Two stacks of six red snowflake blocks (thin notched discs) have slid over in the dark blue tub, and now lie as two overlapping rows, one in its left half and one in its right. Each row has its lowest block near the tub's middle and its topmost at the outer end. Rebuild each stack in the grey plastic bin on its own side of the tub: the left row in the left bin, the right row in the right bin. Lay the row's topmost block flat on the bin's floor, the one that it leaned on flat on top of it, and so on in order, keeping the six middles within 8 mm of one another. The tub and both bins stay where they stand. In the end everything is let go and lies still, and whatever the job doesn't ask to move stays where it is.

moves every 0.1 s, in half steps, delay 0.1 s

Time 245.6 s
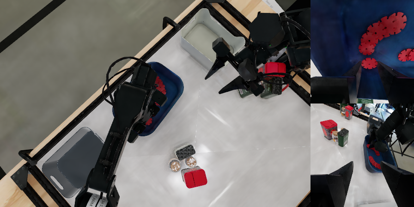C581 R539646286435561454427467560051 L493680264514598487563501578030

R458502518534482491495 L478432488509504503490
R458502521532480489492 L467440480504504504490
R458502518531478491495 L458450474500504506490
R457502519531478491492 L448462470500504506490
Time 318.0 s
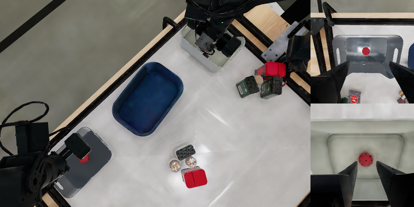C581 R547679332501600498425502566036 L438655234495600505572500569080

R497432500500500500511
R500432500500500500511
R500432500500500500529
R500432500500500500523
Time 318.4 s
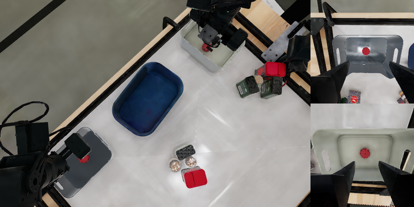C581 R547666332502600498425503566050 L438655234495600505572500569080

R499446501500500500524
R499458501500500500512
R500480500500500500507
R499492499
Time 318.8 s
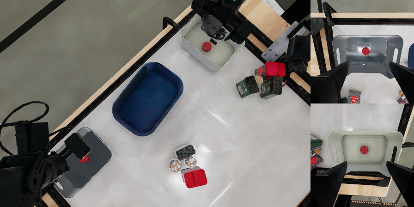C581 R547656332502600498425503566078 L438655234495600505572500569080

hold
hold
hold
hold
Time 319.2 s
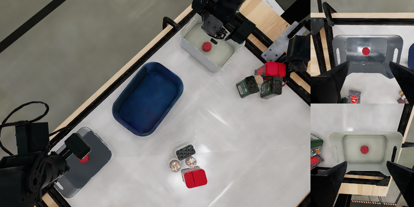C581 R547656332502600498424503566079 L438655234495600505572500569080

hold
hold
hold
hold
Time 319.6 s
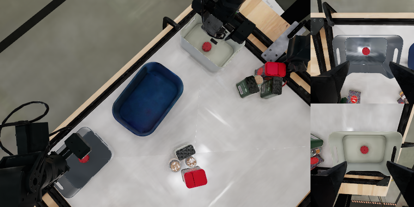C581 R547655332502600498424503566079 L438655234495600505572500569080

hold
hold
hold
hold
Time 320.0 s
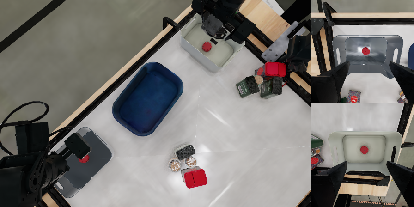C581 R547655332502600498424503566079 L438655234495600505572500569080

done
